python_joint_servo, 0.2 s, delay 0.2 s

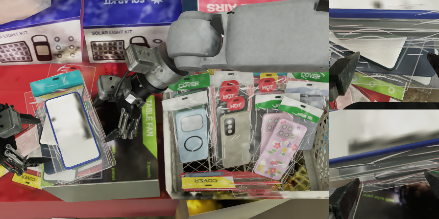R joints -124 -65 86 97 87 -14 -32, 414 148 425, -9 69 -71, 99 13 0, 88. L joints 80 34 -30 -104 -72 -6 56, 397 264 427, 9 -62 -78, -99 -15 0, 88. Camera 117 62 1123, 39 -8 -92, -21 -98 0
right.servo_j([-2.171, -1.142, 1.492, 1.701, 1.526, -0.239, -0.559])
right.gripper.move(0.088)
left.servo_j([1.403, 0.592, -0.518, -1.814, -1.251, -0.103, 0.972])
left.gripper.move(0.088)

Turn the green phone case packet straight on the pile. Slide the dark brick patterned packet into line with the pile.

right.servo_j([-2.169, -1.123, 1.547, 1.825, 1.712, -0.347, -0.233])
left.servo_j([1.715, 0.702, -0.748, -1.528, -1.279, -0.329, 1.191])
